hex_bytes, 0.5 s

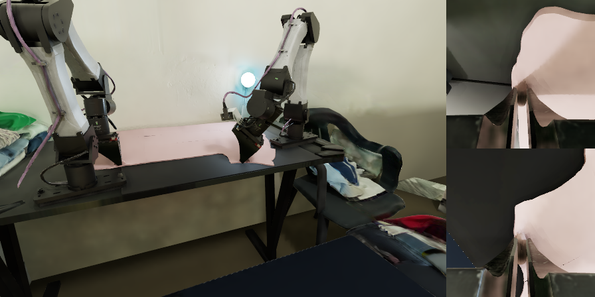R 62 292 706, -61 78 14, 21 -2 98, 9. L -332 295 684, 6 99 -15, -32 16 93, 9. Camera 312, 0 35 94, 100 0 0

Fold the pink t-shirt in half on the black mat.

9907777648037147C8FE88EC7A775B7E880681BFFF
